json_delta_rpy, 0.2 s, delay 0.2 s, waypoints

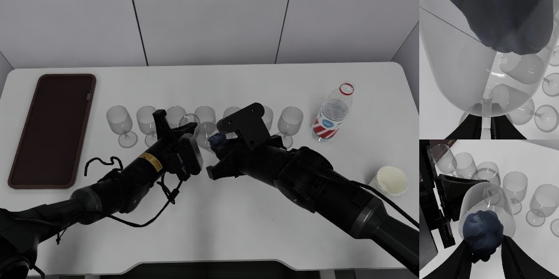R 299 -27 261, 55 44 -71, 50 -85 -14, 24. L 381 41 190, 77 -54 -33, -53 -28 -80, 7. Camera -4 1 866, 47 0 -88, 0 -100 0

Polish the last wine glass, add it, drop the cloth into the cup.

{"right": {"position": {"x": 1.8, "y": -2.8, "z": -2.9}, "rotation": {"roll": -8.7, "pitch": -5.0, "yaw": 10.5}, "grip": 0.00}, "left": {"position": {"x": 0.5, "y": 1.3, "z": 1.3}, "rotation": {"roll": 0.0, "pitch": 0.1, "yaw": 0.0}, "grip": 0.00}}
